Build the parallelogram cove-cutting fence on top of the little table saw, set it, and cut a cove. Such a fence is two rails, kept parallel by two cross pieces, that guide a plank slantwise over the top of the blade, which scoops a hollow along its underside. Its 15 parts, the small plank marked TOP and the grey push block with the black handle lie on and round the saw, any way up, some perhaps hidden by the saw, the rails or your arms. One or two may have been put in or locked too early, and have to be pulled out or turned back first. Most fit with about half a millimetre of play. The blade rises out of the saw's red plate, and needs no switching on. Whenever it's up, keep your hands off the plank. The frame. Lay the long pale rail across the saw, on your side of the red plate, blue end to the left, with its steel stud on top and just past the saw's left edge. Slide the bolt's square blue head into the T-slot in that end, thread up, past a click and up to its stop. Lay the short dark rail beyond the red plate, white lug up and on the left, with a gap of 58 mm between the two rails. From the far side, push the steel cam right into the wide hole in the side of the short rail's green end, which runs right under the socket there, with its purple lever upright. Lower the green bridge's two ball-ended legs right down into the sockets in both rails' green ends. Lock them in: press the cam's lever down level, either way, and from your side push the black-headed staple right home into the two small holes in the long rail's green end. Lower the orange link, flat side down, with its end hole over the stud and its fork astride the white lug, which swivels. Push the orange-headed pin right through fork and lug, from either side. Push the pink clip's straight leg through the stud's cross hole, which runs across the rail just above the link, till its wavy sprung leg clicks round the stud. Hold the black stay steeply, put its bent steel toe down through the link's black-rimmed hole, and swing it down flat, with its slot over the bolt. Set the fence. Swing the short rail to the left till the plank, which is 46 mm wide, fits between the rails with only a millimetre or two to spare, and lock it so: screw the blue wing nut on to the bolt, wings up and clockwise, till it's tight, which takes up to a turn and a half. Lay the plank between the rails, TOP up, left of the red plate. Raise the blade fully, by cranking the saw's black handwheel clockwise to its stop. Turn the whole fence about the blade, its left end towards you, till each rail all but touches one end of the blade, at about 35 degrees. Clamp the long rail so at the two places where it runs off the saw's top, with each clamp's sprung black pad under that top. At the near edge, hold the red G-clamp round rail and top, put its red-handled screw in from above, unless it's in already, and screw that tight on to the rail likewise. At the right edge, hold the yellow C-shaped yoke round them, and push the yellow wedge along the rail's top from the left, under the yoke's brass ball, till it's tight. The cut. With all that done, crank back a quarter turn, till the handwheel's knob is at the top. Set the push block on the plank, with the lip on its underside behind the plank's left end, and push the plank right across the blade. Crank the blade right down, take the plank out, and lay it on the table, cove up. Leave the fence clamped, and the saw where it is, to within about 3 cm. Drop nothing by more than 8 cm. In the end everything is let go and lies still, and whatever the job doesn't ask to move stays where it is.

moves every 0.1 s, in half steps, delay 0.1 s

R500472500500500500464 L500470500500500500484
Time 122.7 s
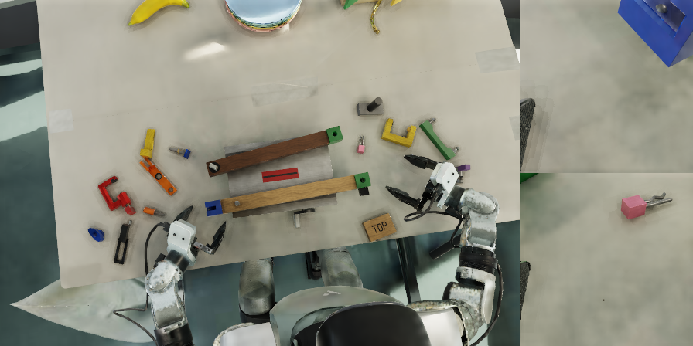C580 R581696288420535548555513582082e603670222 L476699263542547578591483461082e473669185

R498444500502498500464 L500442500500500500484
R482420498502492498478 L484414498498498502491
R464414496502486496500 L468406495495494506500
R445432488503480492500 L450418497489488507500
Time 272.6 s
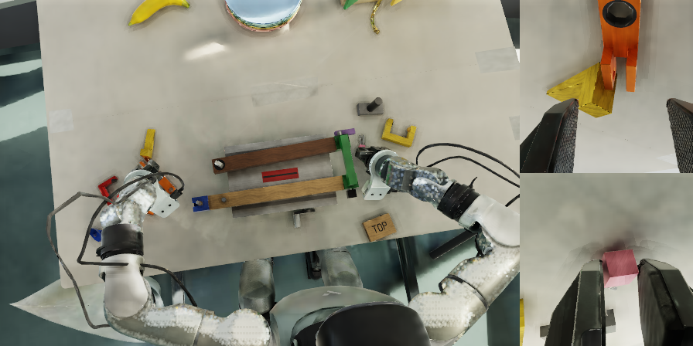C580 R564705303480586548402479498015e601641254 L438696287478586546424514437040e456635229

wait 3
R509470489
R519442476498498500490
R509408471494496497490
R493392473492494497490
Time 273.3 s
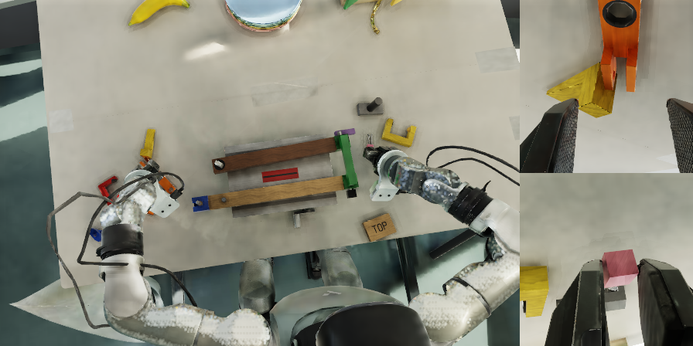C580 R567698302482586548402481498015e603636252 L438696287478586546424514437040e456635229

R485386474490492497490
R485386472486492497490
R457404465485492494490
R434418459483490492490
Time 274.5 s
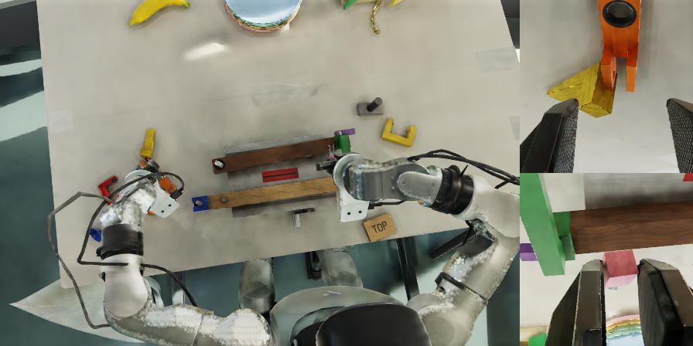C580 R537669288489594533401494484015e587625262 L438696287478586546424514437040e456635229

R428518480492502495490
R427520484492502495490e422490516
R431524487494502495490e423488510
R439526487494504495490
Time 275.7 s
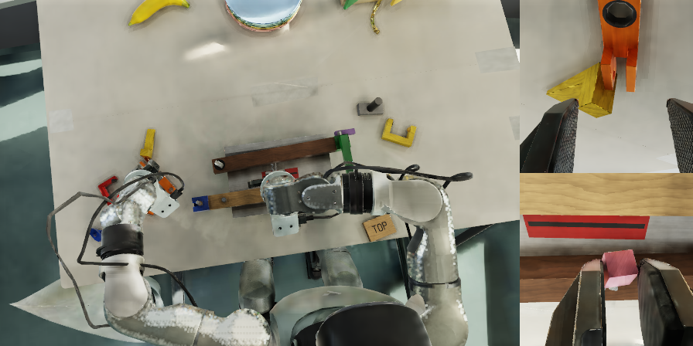C580 R510678281495596527402500482015e558625267 L438696287478586546424514437040e456635229

R484504498
R486504497
R486504497
R490504497e487492495
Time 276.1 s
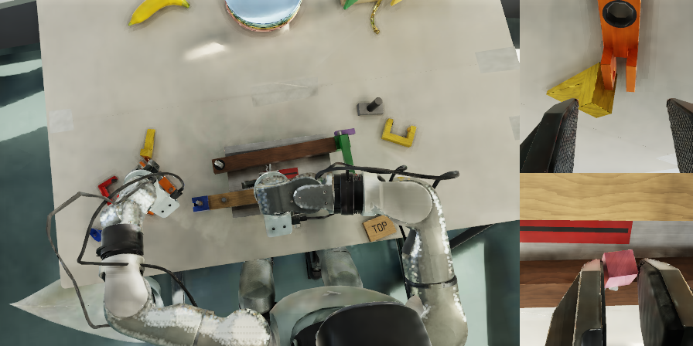C580 R507679280495596526402500482015e556625266 L438696287478586546424514437040e456635229

R494502497e492490495
hold
hold
hold
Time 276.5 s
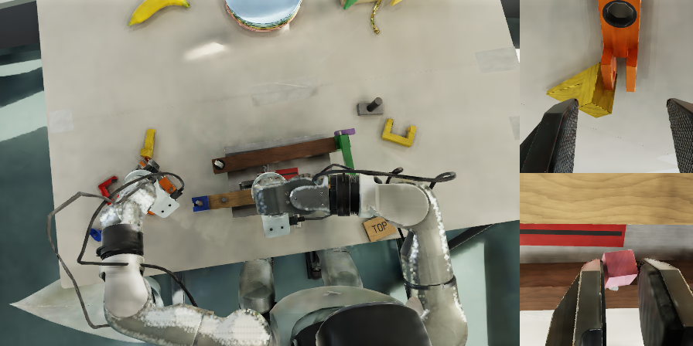C580 R507679280496596526402500482015e554624266 L438696287478586546424514437040e456635229

hold
hold
hold
hold
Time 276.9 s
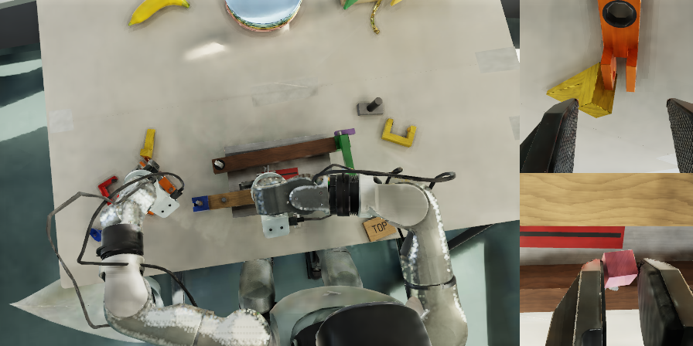C580 R506679280496597525402500482015e554624266 L438696287478586546424514437041e456635229

R498504500497494514490
R498508500493490525490
R496514498493488531490
R492514497495486532490
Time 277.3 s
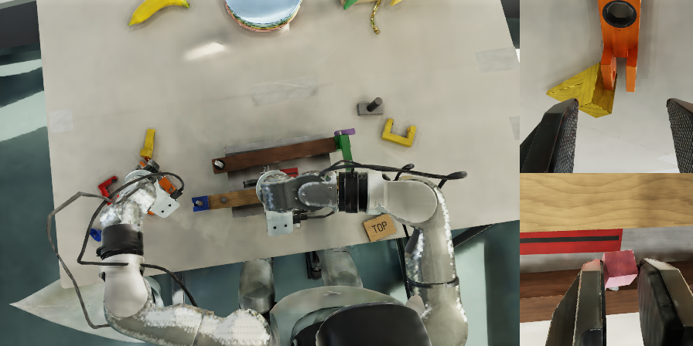C580 R507681280486597522402490481015e558625267 L438696287478586546424514437041e456635229

R490514497496490522490
R494514497499494510490
R494510495
R498512498
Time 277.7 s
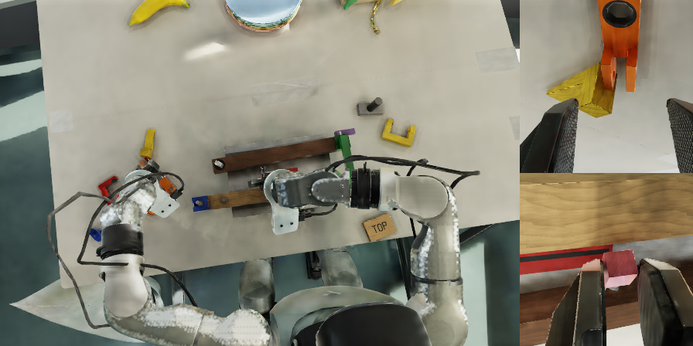C580 R506683280475595519405479478015e563628268 L438696287478586546424514437041e456635229

R500516498
R500514498
R498510500
R498510498
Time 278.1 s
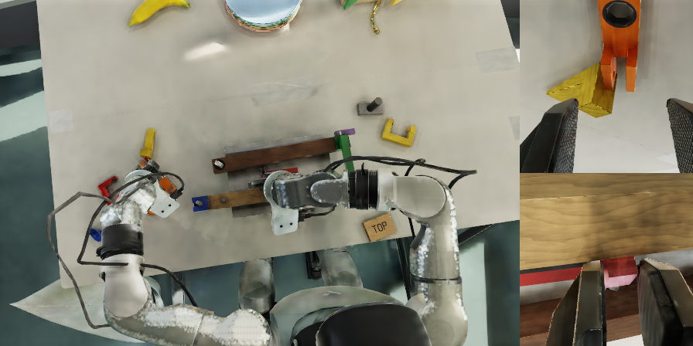C580 R506685280474595519405479478015e562629268 L438696287478586546424514437041e456635229

R500508500
R500504500
hold
hold
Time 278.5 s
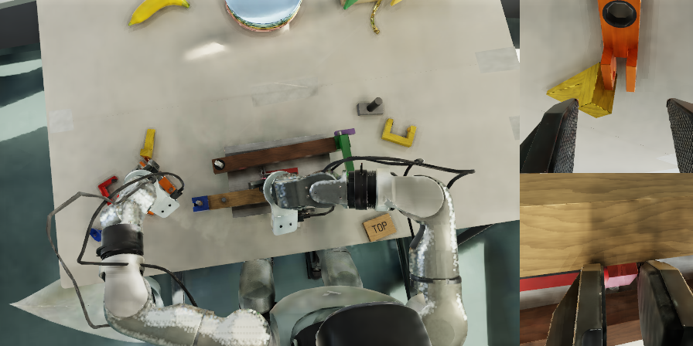C580 R506686280474595519405479478015e562629268 L438696287478586546424514437041e456635229

R500502498500498500514
R500502498500498500510
R500502498500498500507
hold
hold
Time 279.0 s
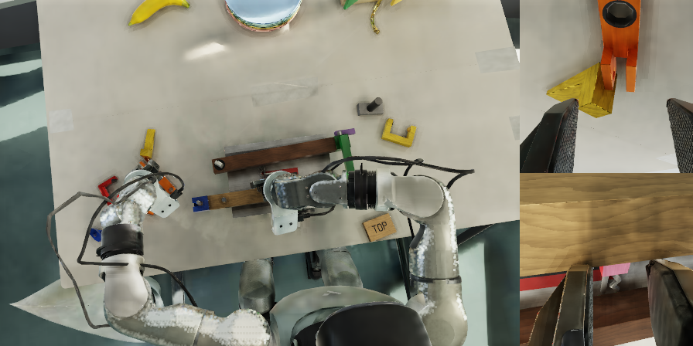C580 R506686280474595519405479477023e562629268 L438696287478586546424514437041e456635229

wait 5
R506472497 L497512508
R513444491498502500500 L495522513502502500500
R519442496492516503500 L490528515
R520458504483530506500 L486528515
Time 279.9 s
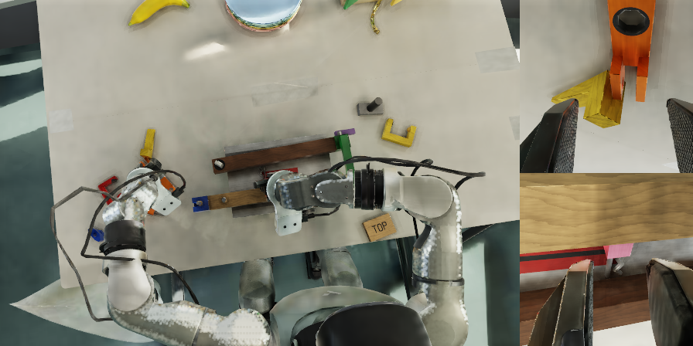C580 R508681280475595519405479478023e565627268 L439699289479586547423515438041e457637231

R521480512479538508500 L486524515
R518490516479540508500 L485520510
R518496520479542508500 L485516506
R518494522479542508500 L487518505
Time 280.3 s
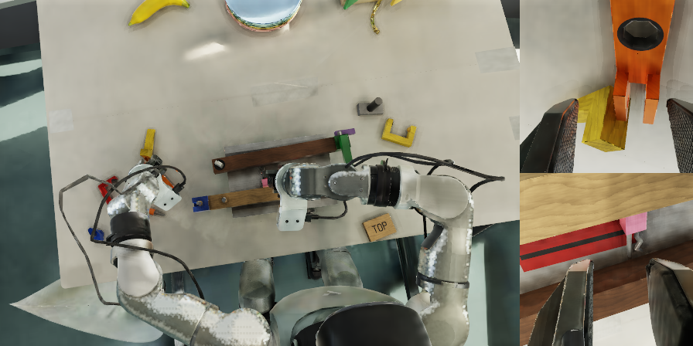C580 R512678281475596513403475500023e569626268 L438703292479585547423516438041e458640234

R520494522479542508500 L490510503
R520496522479542508500 L490504499
R520496522479542506500 L492500497
R520496522479542506500
